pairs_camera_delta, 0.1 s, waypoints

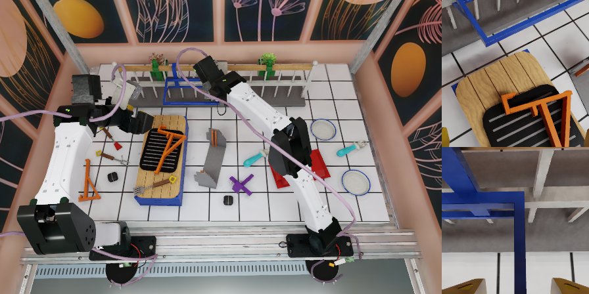R -9 -199 1022, -1 -20 98, 100 0 0, 37. L -241 -98 859, 47 -14 87, 83 40 -38, 74. Camera 945, 0 -48 -88

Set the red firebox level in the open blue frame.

R: position x=+9 y=+4 z=-35 grip=+1 | L: position x=+0 y=+0 z=+1 rotation rx=-0.2 ry=+0.1 rz=+0.2 grip=+1
